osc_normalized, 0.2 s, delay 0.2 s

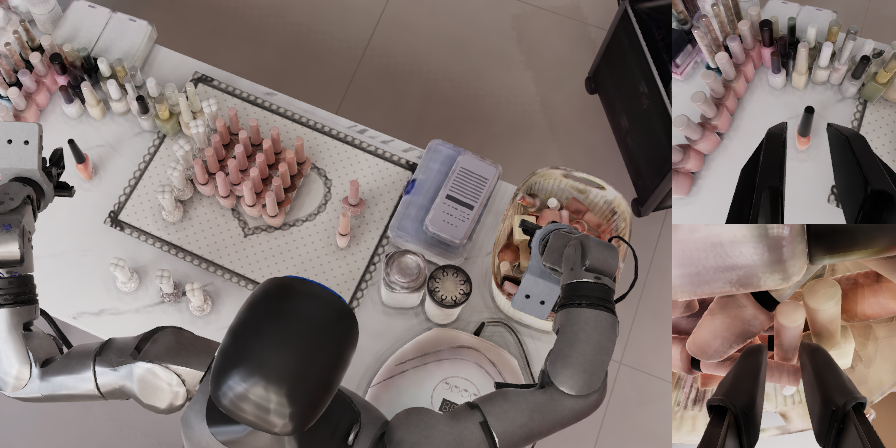R 368 -205 75, 34 9 -93, -1 100 9, 18. L 211 444 162, 77 27 -57, 33 -94 0, 22. Camera -163 -116 1320, 34 14 -93, 38 -93 0

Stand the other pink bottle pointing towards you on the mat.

[-0.004, -0.005, -0.009, 0.010, 0.008, -0.007, 0.57, 0.002, 0.002, -0.008, 0.003, 0.008, 0.004, 0.44]
